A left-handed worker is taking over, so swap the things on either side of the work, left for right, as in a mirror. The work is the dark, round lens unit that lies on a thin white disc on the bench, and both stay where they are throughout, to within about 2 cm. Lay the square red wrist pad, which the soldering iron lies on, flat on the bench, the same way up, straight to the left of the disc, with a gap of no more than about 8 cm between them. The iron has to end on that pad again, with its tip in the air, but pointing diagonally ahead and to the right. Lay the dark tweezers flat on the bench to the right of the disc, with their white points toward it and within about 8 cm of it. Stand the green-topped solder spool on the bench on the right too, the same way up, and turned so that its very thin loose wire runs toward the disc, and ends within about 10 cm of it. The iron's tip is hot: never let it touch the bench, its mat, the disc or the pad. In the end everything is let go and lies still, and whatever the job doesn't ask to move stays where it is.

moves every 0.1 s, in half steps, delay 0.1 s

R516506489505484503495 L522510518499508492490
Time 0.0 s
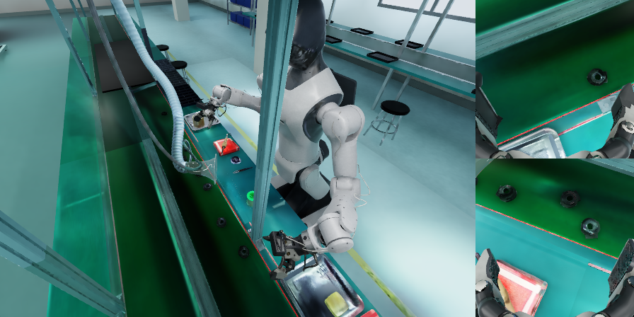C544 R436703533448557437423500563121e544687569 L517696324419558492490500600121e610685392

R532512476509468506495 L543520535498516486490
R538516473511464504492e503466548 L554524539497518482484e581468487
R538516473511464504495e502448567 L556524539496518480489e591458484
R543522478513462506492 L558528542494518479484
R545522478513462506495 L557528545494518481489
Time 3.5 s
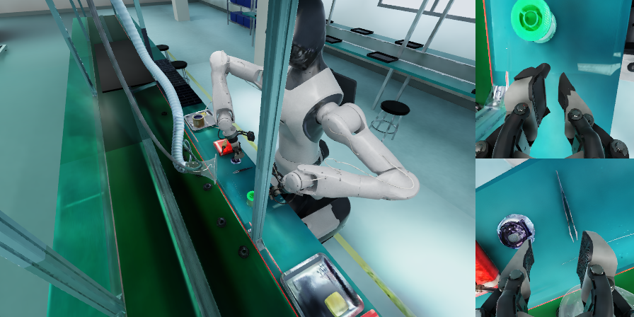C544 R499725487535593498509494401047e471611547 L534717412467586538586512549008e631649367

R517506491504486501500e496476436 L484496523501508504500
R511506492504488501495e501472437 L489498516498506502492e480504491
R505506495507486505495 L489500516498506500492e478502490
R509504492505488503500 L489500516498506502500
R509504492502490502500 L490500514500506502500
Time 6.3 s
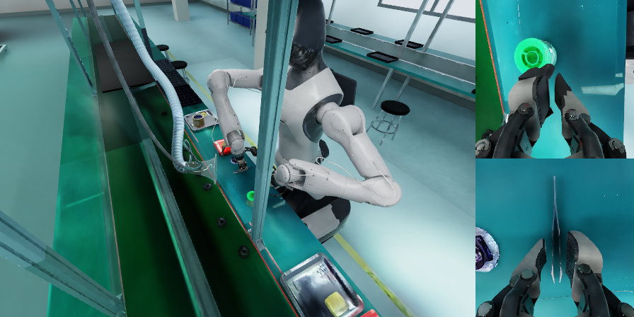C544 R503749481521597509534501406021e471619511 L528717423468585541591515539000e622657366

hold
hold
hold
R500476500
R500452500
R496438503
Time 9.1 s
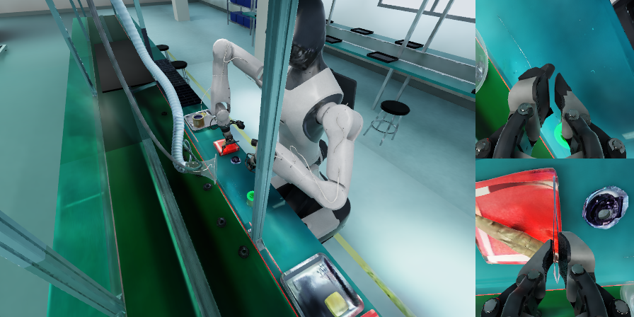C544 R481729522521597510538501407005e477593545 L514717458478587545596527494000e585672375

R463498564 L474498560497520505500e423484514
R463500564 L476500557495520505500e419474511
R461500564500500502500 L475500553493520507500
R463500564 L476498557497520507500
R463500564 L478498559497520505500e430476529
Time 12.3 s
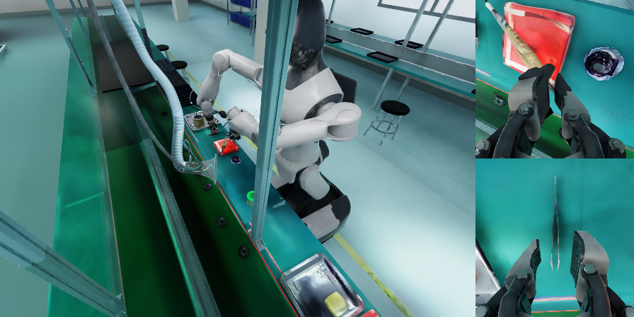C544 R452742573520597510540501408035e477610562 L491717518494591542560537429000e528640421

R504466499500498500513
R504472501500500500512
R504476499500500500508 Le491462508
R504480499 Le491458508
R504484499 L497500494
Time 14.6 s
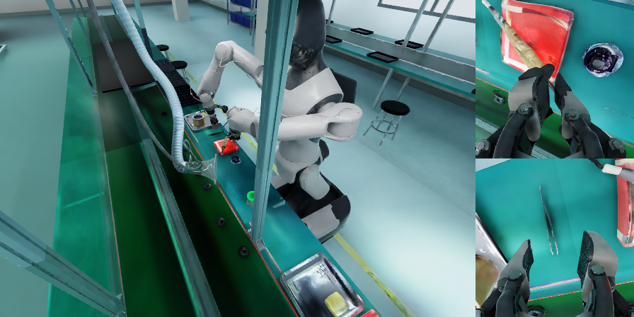C544 R456730572524597506522500403050e481600564 L491717517494591541560536428000e526631423

R505502485497538496500
R503500485498538498500
R503500485500538498500
R508502486499538496500
R507502484497536496500
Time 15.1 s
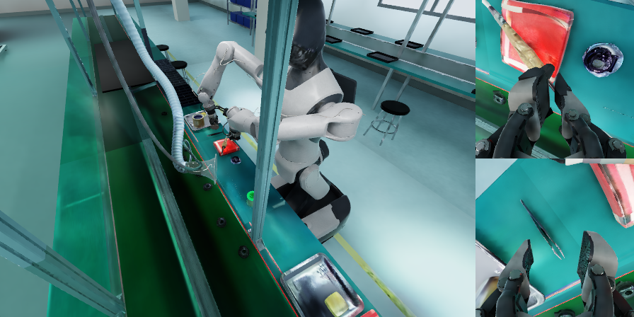C544 R457730568527596495484499401050e483601568 L491717517494591541560536428000e526631423

R505502485498536498505
R508502486498538498505
R510502486497538496500
R508502486497538496500
R506502487498538498500
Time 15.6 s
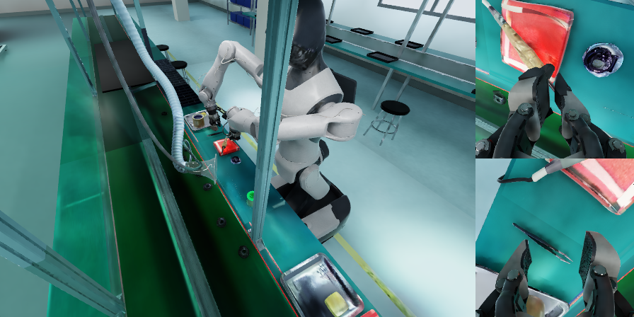C544 R459731565526595484451498413054e486602572 L491717517494591541560536428000e526631423

R508502486499538496500
R509502484499538496500
R507502484498536498500
R510502486497536496500
R510502486497538496500
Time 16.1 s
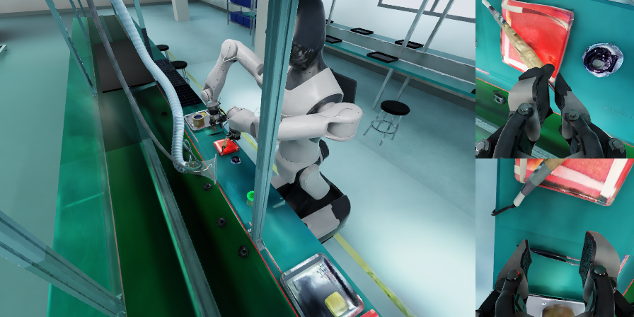C544 R460731562521595475426499433054e489602576 L491717517494591541560536428000e526631423

R508502486498534498505
R508502488499530496505
R506502491499524496500
R506502491500524498500
R508502490500528498500
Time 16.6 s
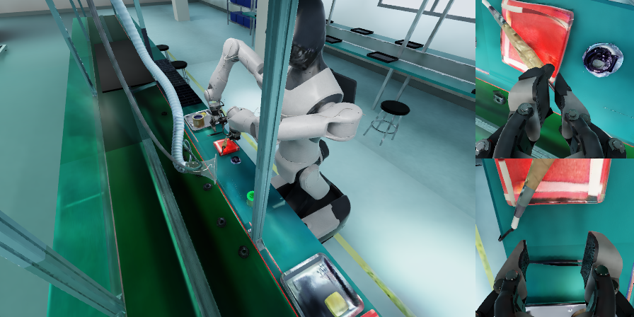C544 R462731559515594468409500459059e492601578 L491717517494591541560536428000e526631423

R509500492500522498500e513500514
R504500497500510498500e510502510
hold
hold
hold
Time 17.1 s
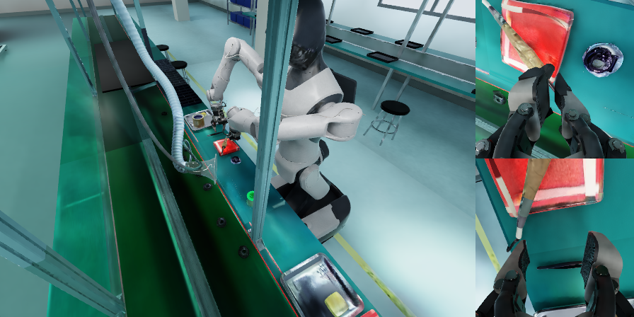C544 R464731558512593466404502471059e494601580 L491717517494591541560536428000e526632423

hold
R495510497 L489526498502500510500
R491520496 L479552498503498518500
R489526498 L482566493504498520500
R489526498 L478564492504496520500
R491526496 L480566489502496520500e517564491
R491528496 L478566492504496520500e521572494
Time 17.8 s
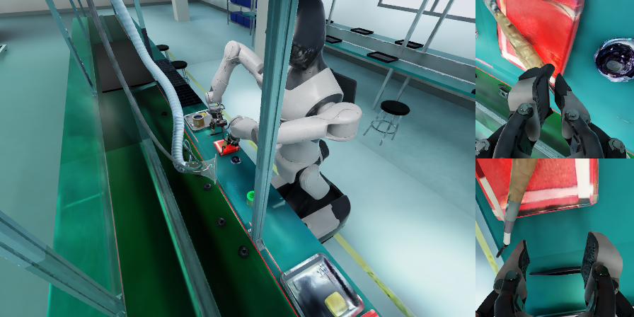C544 R461735557512593466404501471059e494606582 L486727517480587545554548431000e527637423

R493530497 L484562499507496515500
R493530497 L485562497502496514500
R497534496 L489554498499498508500
R501538496 L496546503e523548514
R506540497 L495542505e525550516
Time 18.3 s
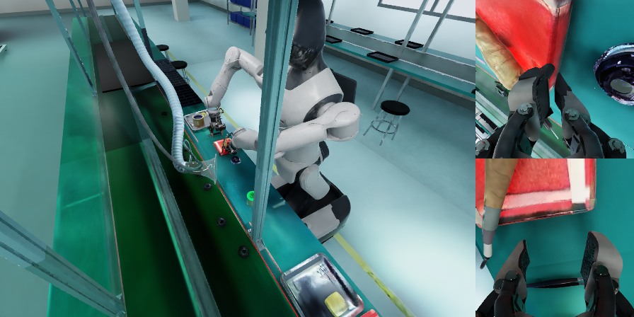C544 R459743555512593466404501471059e495616586 L481743517466582546547557433000e532651425

R506542497 L499542506
R506526491 L497524507
R511510484 L496510509
R508502486 L496502509
R505500493 L497500505e513520502
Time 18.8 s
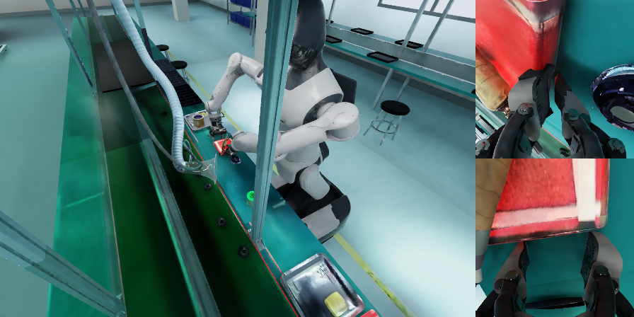C544 R460749553511593466404501472059e498626589 L480749519466582546548557433000e535657429

R505500493 L497500505e514522499
R507500493 L497500507
R506500491 L497498507
R506498491 L495498507
R508498488 L496496509
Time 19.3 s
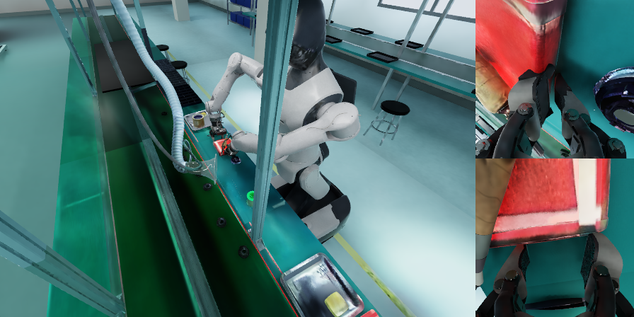C544 R460749553511594467404501472059e498625589 L479750519467583545548556433000e537660430

R510498486 L496496509e511516506
R510488486 L496484509e509514496
R510476486 L496472509
R510468486 L496464511
R510466486 L496462511
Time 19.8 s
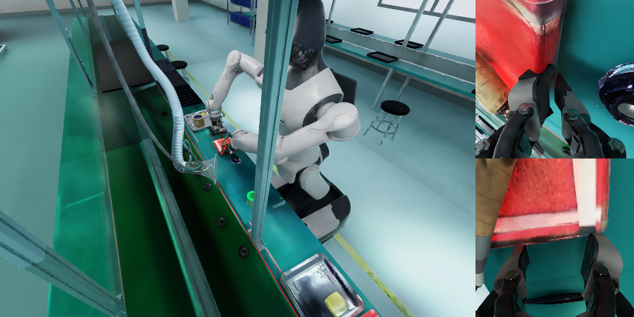C544 R460747553510594468404501472059e496621587 L479747519467583544548556432000e538661429

R512466486 L496462511
R511466484 L496462509e502504487
R511478484 L496474509e505506493
R511492484 L498486511
R513498483495500497500 L498490511
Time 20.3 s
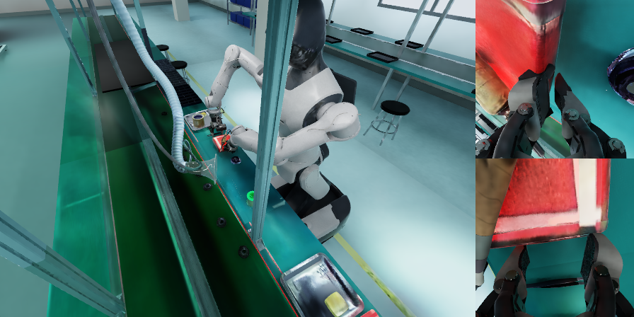C544 R459740553510594468404501471059e494612584 L479742520467583544548556432000e537661426

R511498484495500497500 L498490511
R512498486495500497500 L498492511
R511498484495500497500 L498492511
R511498484495500497500 L497490509
R511498484495500497500 L497490509
R511498484 L498490511
R511498484 L498492511
R511498484 L498492511
R512498486 L497492509
R512498486 L497492509
R518498474 L504490499
R524498463 L510490488
R533498445495498497500 L519492470
R539496432 L525492457
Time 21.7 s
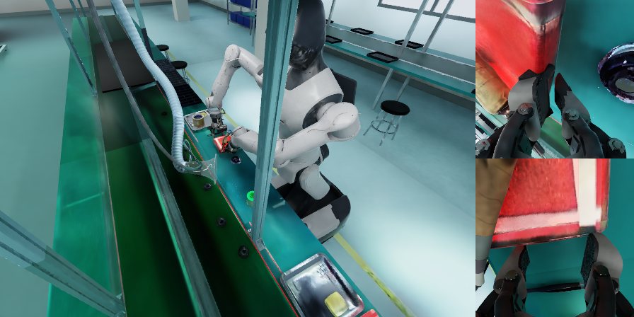C544 R462741550510594468404501472059e494612584 L481742517467583545548556432000e538662422

R543496423493498497500 L527492448
R545496423493500497500 L529492448
R545496423 L531492448
R545496425 L532492450
R545498423495498497500 L531492448
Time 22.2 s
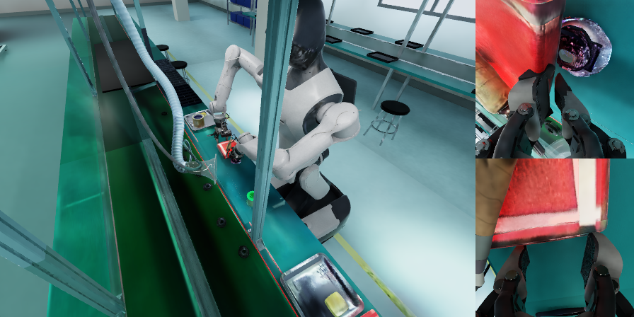C544 R468740537510594468404501472059e494613585 L488741503466583545548556433000e541663407

R545498423 L531492448
R547496422493500497500 L529492448
R547496424493500497500 L529492448
R547496424493500497500e522564518 L529492448
R550496426493500495500e476520482 L529492448
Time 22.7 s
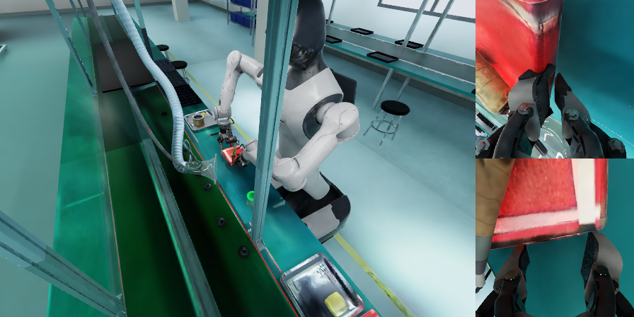C544 R477740520509594468404500471059e495623587 L498741487467583545549556433000e548661390

R556498429495500493500 L529492448
R557498431499494494500 L530492450
R555498431497494496500 L530490450
R555496431497494496500 L528490450
R555496431497494496500 L528490450
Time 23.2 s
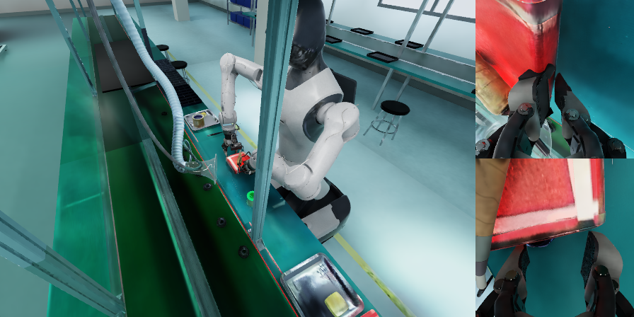C544 R484741506509594467404500473059e486623578 L505742473467583544549555432000e555657377

R552496430497494496500 L528490450
R551498434497496496500 L526492455
R547500437497496496500 L523496457
R540508452497494496500 L515504473
R530516466497494496500e473504440 L508512486e521506492
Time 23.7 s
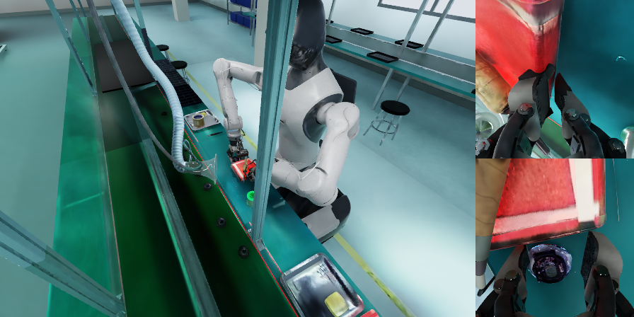C544 R494742490510594467404500473059e475625562 L514743457467583544549555432000e565651367

R518524478e478502445 L502518502e513516502
R512528486 L498524511
R510522490 L494518513
R510516490 L497510515
R505504495e491488471 L499500506
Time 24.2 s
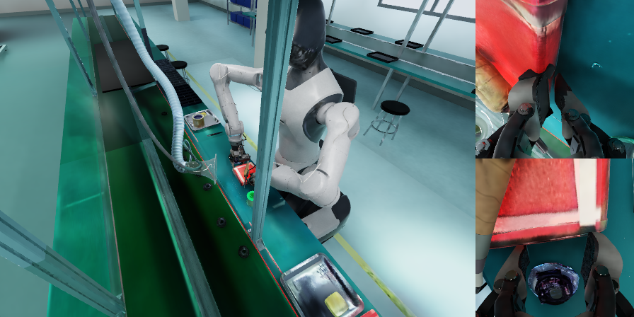C544 R496748488511594468404501472059e471627553 L515749455467583544549555433000e568653367

R502498502e494476477 L503496495
R497496509 L506496489
R495498515 L507498484
R497470515 L507472482
R496442513e514448530 L506444487
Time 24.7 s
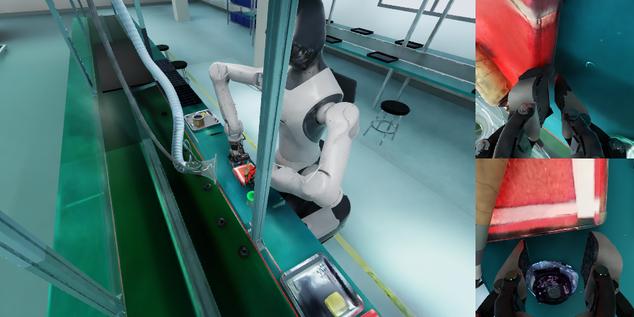C544 R495748490512593466404502471059e471623552 L516748453466582546548557433000e570652365

R493428507e519442537 L500428490
R491428508 L498428488
R494456503 L498458490
R496486499 L497486496
hold
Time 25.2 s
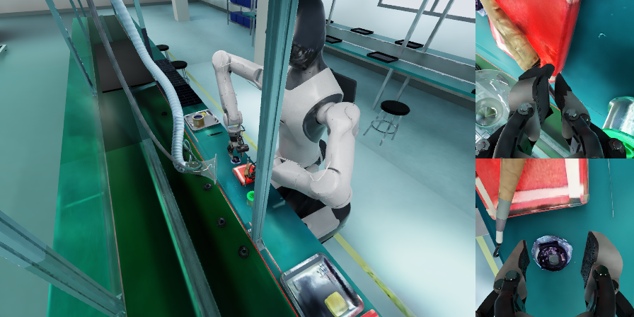C544 R494734492512593466404501471059e475613559 L517734451466582546548557433000e573645360

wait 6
R488498524500514500500 L497490505494486491514
R475498551500526500500 L494480509489474484512
R466498561500532500500 L490470526491474483521
R464496559500532500500 L490476526491476481513
R464496557500532500500 L489478528491474481517
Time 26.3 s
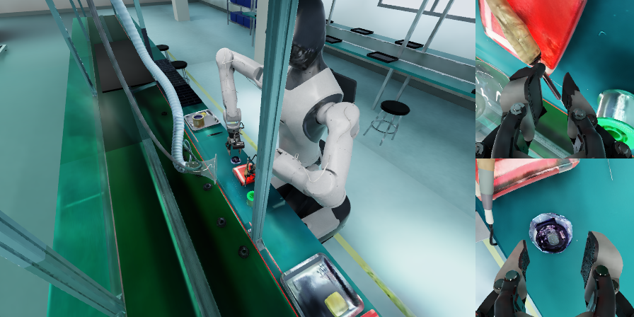C544 R490734503506594465401502488059e482613570 L516731452470590532566544439019e569649364

R462494558500532500500e556502565 L487480529491472481511e436506540
R462494558500532500495e550492550 L487486529491474481513e424490542
R457496556500534502495 L480486522487476482508
R456496559500532502495 L480490526487474482512
R457496565502530502500 L479490530487472482508
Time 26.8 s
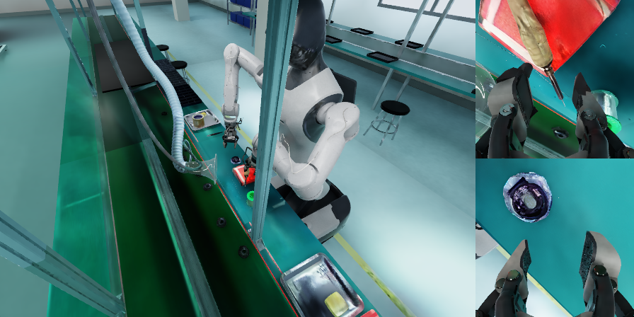C544 R483734516499594465401504514055e492611582 L514728457480596518584526453039e556652373

R457496567505530503500 L481492532489472482512e430474561
R459496566505530503500 L479494530489472482508e430462563
R459496566502530502500 L476494523485474482512
R459496566502530502500 L478494526485474482508
R459496566502530502495 L485496519492484491505
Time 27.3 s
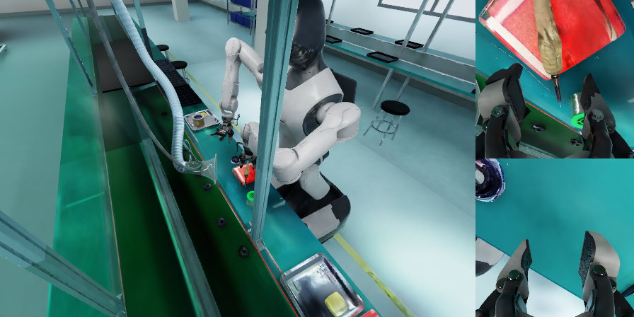C544 R475734534489594469410504544053e495602581 L510726465498600502597503477059e539647390

R461496566502530502495 L491498508e477456516
R459496566504530501495 Le477444506
R461496566504530501500 L493500493
R459496564502530502500 L497502496
R461496566502530502500 Le489470506
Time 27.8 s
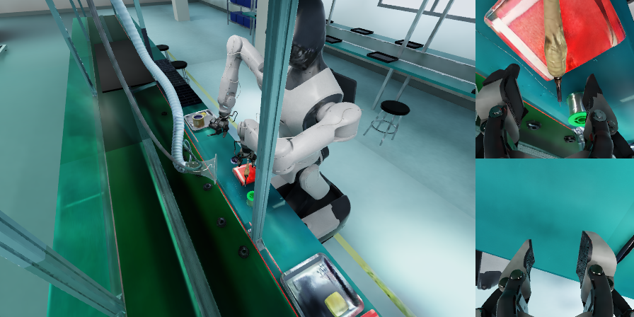C544 R467733550482595475426504567047e497599582 L509726467500600500598500482062e534640395

R459494566502532502500 Le485460509
R461494564502530502500 L495498495
R462496560502526502495
R469496552502524502495
R475498541502520502500 Le489470508
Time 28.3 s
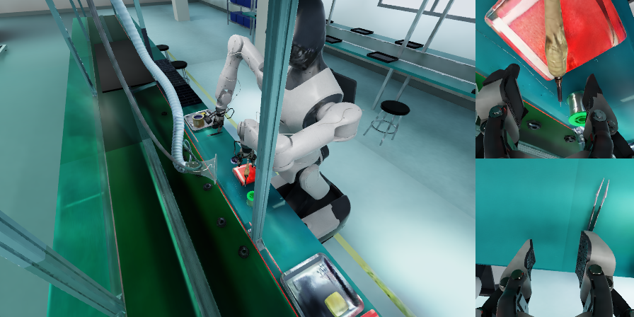C544 R459733565476595482446502584045e499598583 L508726466500600499598500482062e533637395

R485498521500510502500 Le489468508
R487498519500508500500 L497500496
R485498519500510500500
R484498521500510502500
R489498516500508502500
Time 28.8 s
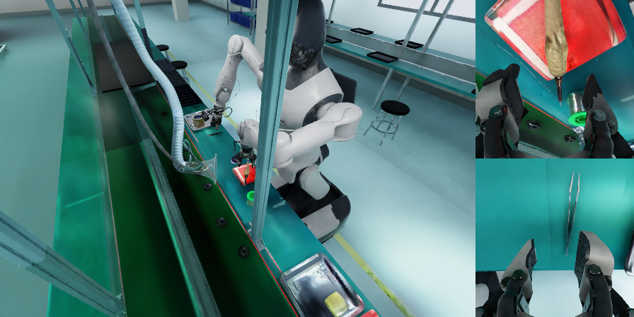C544 R455733571475596485456502590043e499598583 L508726466500600499598500482062e532633396

R490498514
R490498512500506500500 Le495482505
R490498512500506500500 Le495482505
R490498512500506502500
R492498510
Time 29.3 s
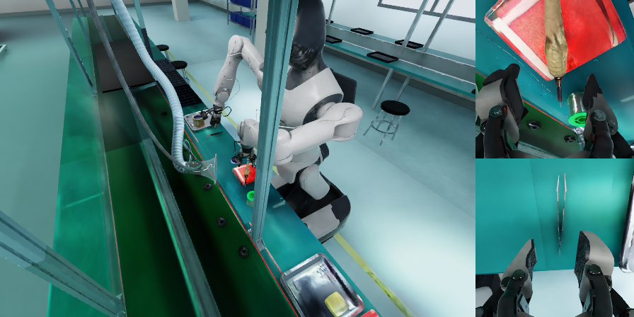C544 R454733574474596487460502592043e499599583 L508726466500600499598500482062e531631397

R493498505
R494498503
R496498501
R496498501
R496498501
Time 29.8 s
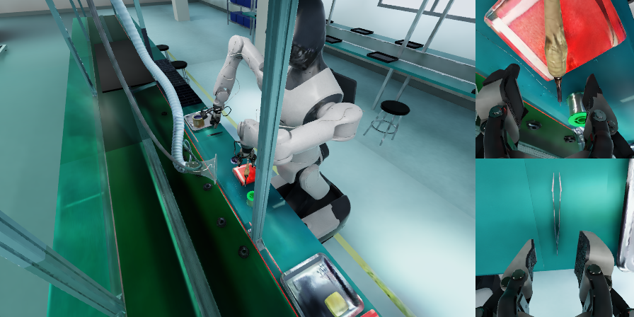C544 R453733575473596488462501592043e499599584 L508726466500600499598500482062e531631397

hold
Re507504507
Re505504507
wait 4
R498524498501500496492 L500522500500496500494
R498550498504500491492 L502542498500492500494
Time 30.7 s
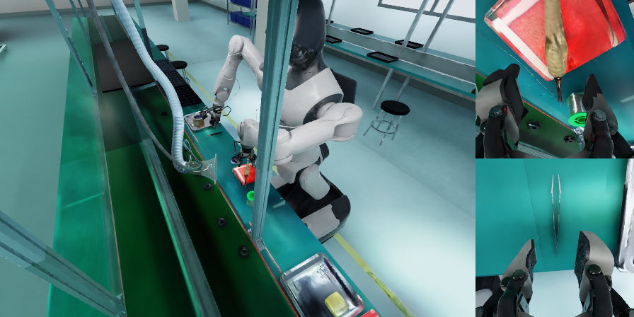C544 R453733575474596488462501592042e500601585 L508727467499600500598500483061e531631397

R499560494503502491490 L506550497500494498495
R501560494501502492494 L504548499500496498500
R501554496 L502544500
R501548496 L504540499
R503532495 L502528500
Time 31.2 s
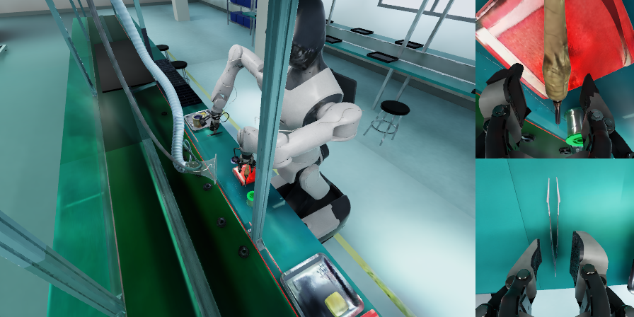C544 R452746575479597491462501593031e499614589 L508738466500600499599500487055e532638399

R503520495 L502518502e506522501
R500510498500500500475 L500508502500500500460e506516497
R500504500500500500475 L502502502502500500460
R502500500500500500486 L500500498500500500460
L500500498500500500470
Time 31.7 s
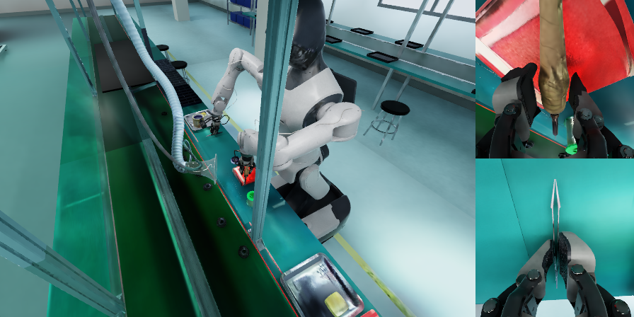C544 R452750575479597490463501593006e500618590 L509741467500600500599500487031e532641400

L500500498500500500470
L500500498500500500470
R502484500500500498506 L500492498
R500466500 L500482500
R496466499 L500482500
R496476499 L500488500
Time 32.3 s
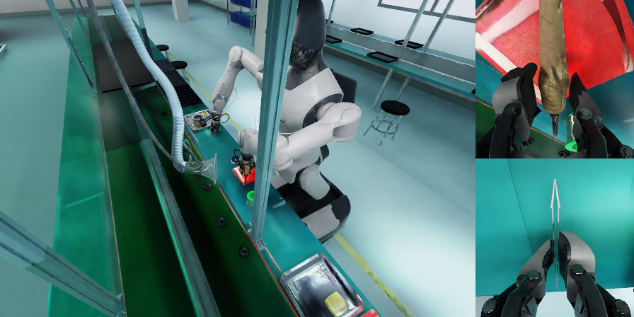C544 R453747575480598490463502593006e499615589 L509739466500600500599500487031e532640399

R500484498 L500492500
R500486498 L500492502
R500486498 L500492500
R499486496 L500492500
R499488496 L500492500
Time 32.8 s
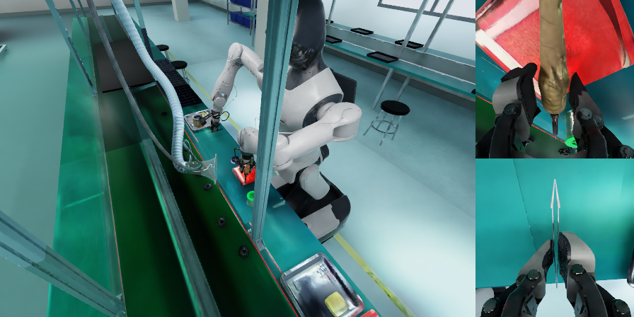C544 R453742575480597490463501593006e499610588 L509737466500600500599500487031e532639399

R500492498 L500496500
L500498500
hold
hold
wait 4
R507502484500482500500 L499500504500516500490
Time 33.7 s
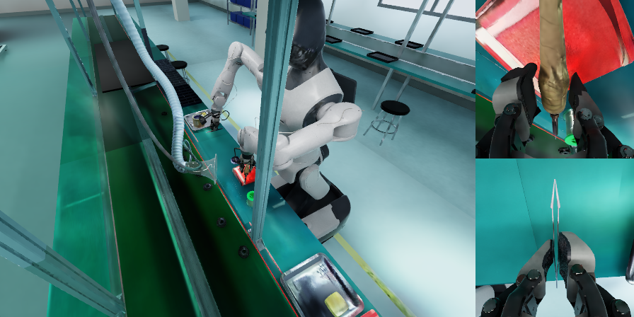C544 R453741574480597490463502593006e499609587 L509736466500600500599500487031e532639398

R517504470500466500500 L497500507500534500490
R524504463500462500500 L495500507500540500490
R524502465500462500500 L493500505498540500490
R522502465500462500500 L493502505498538500490
R522504465500460500500 L495502507500538502490e497500509
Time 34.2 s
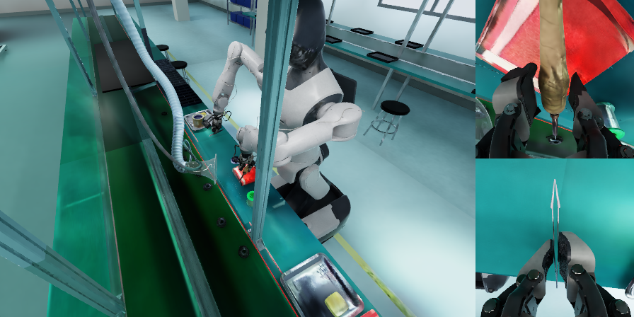C544 R457742567483597485437501577006e498608586 L508736468501600500590499457031e531637401

R524504463500460500500 L495502505500540502490
R524504463500462500500 L499500508500540500490
R522504464500462500500 L497500509500538500490
R522504464500462498500 L495502507500538500490e488474523
R524504463500462498500 L495502507498538500490e486468525
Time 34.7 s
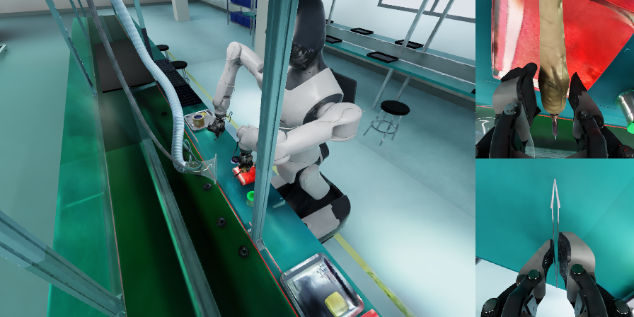C544 R462742559489597480413501550006e497608585 L508736470500600501569501428031e530636403

R524504463500460500500 L494500499496542501490
R526504463500460500500 L494500503498540500490
R524504463500462498500 L495500505498538500490e489464528
R524504463500462498500 L495500505498540500490e487452539
R524506463498462500500 L492500499498540502490
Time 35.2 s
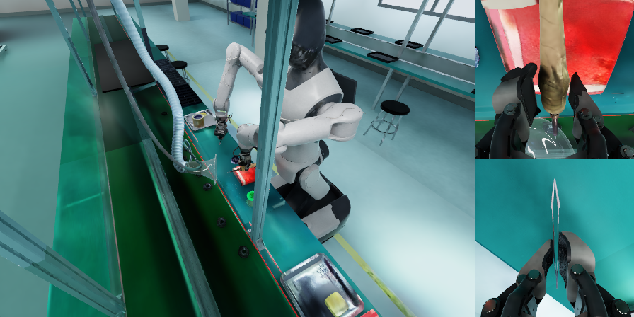C544 R467743550498597478401501515006e495610585 L508736472500600501538501407031e527628409

R526506463498462500500 L491502497496540503490
R526504463500462500500 L494502501496540501490e494458544
R524504463500462500500 L494500503498540500490e496460543
R523504461500462498500 L491500497496540503490
R524504463500462498500 L491500497496538503490
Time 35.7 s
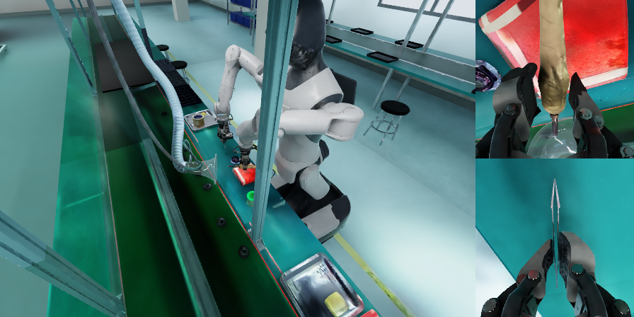C544 R472743542505598478402501482006e494613585 L507736474500600501505501400031e526619418

R521504462498462500500 L494500503498540500490
R519516470498472500500e520556523 L492510501498532500490e499510504
R514528477498480500500e543588537 L491520497498524502490e499530494
R508530486498494498500 L500524502500510500490
R504526497 L502522502
